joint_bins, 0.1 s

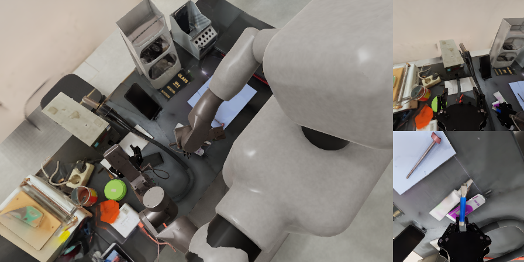R joints 51 -3 -120 -61 -78 -42 42, 286 36 23, 19 -4 -98, -79 59 -18, 15. L joints 36 14 4 -121 -9 28 0, 367 220 231, 82 -15 -56, -16 -99 2, 70. Camera 56 219 1112, 20 -23 -95, -76 -65 0

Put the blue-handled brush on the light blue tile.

129 130 129 123 131 127 133 0 128 128 128 128 128 128 128 255
